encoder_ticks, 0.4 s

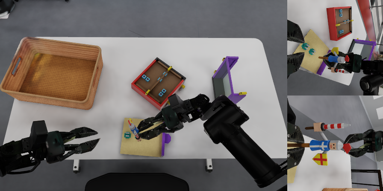R joints -23 -38 42 -98 -19 12 72, 313 1 108, -30 85 -42, 95 26 -15, 9. L joints 56 78 17 -133 50 5 -20, 287 148 152, 34 -79 -50, -86 -48 16, 21. Camera 146 -6 872, 39 -1 -92, 2 -100 2
1791,1618,2523,938,1834,2188,2865,9,2690,2932,2240,537,2619,2101,1815,21

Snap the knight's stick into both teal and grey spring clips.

1711,1649,2578,985,1904,2137,2940,0,2821,2802,2509,461,2550,2303,1707,21
